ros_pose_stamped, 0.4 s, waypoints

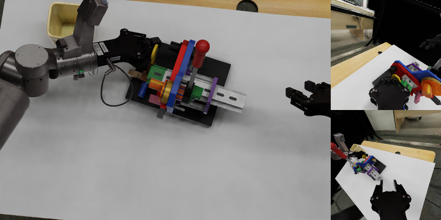R 401 -232 171, 45 55 -70, 46 -82 -35, 39. L 495 47 83, 39 -86 -33, -78 -50 38, 0. Camera 149 -7 1087, 20 2 -98, 10 -99 0
right_pose: {position: {x: 0.4012, y: -0.2320, z: 0.1714}, orientation: {x: -0.906, y: -0.171, z: -0.296, w: 0.248}}
right_gripper: {position: 0.0387}
left_pose: {position: {x: 0.4954, y: 0.0470, z: 0.0834}, orientation: {x: 0.761, y: -0.290, z: 0.413, w: 0.407}}
left_gripper: {position: 0.0000}

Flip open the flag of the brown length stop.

right_pose: {position: {x: 0.4013, y: -0.2320, z: 0.1715}, orientation: {x: -0.906, y: -0.170, z: -0.296, w: 0.248}}
right_gripper: {position: 0.0392}
left_pose: {position: {x: 0.4971, y: 0.0564, z: 0.0828}, orientation: {x: 0.763, y: -0.289, z: 0.413, w: 0.406}}
